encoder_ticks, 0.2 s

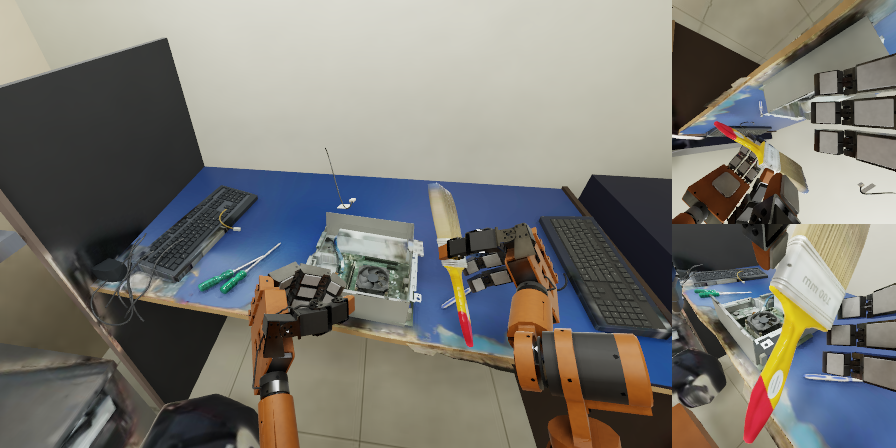R joints 112 -98 -105 -117 -49 78 79, 546 -248 219, 29 84 -45, -17 51 84, 69, tips -127 -38 144, -186 -135 126, -150 -155 127, -118 -174 118. L joints -91 -100 -25 85 -84 78 -155, 448 -15 208, 13 -97 -21, 68 24 -69, 53, tips -135 58 130, -149 120 129, -122 145 128, -97 169 116. Torso joints 609. Base. Camera 82 -3 679, 78 0 -62, -1 -100 -1
3318,938,852,715,1489,2933,2951,69,-127,-38,144,-186,-135,126,-150,-155,127,-118,-174,118,1018,905,1762,3020,1089,2932,283,53,-135,58,130,-149,120,129,-122,145,128,-97,169,116,609,0,0,2048

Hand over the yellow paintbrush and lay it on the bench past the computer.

3384,963,843,777,1449,2997,2877,67,-128,-38,144,-187,-136,126,-150,-155,127,-117,-174,118,1018,905,1762,3020,1088,2931,283,52,-135,58,130,-149,120,129,-122,145,128,-97,169,116,609,0,0,2048
